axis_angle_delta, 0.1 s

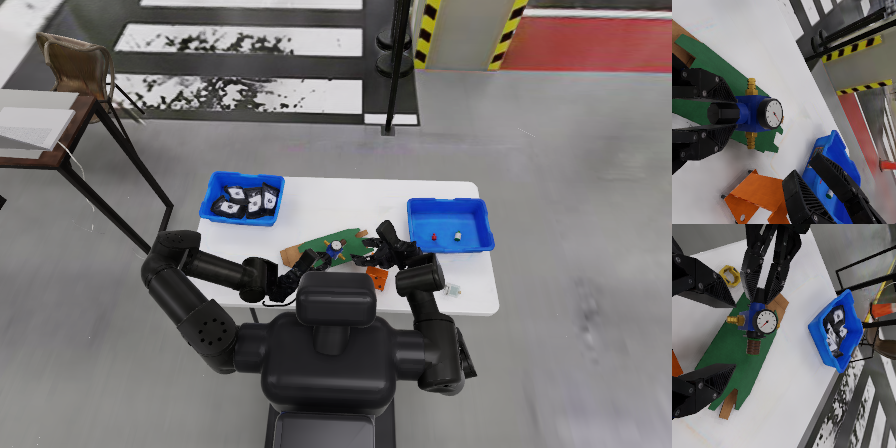R 408 -71 185, 40 67 -63, 81 -57 -10, 65. L 393 44 138, 68 -47 -56, -64 -76 -14, 25. Camera -150 -28 1323, 50 3 -86, 5 -100 -1

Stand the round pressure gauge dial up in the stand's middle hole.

right position: 0.2 1.5 -0.1; rotation: 0.88 -0.24 -0.40 3.7; gripper: 6.6
left position: 0.0 0.0 0.0; rotation: 0.41 0.44 0.79 0.1; gripper: 0.0
